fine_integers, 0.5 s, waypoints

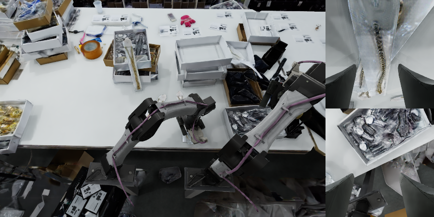R 219 -424 283, 47 -21 -86, -43 -90 -1, 69. L 274 -121 21, 1 2 -100, -38 92 1, 64. Camera -153 -22 878, 51 3 -86, 5 -100 0
21921,-42428,28286,28537,-6419,8004,6925,27388,-12127,2076,-6063,30643,230,6442

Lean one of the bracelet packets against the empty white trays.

21929,-42435,28278,28530,-6416,8008,6962,27412,-12193,2595,-6050,30641,162,6400
